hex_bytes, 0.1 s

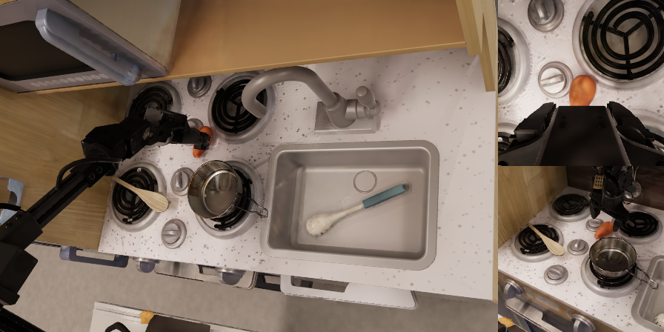R -463 637 294, -13 96 26, 94 21 -27, 53. Camera 767, -46 84 30, 88 48 0

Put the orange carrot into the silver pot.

7F97FB7F48008008000D7
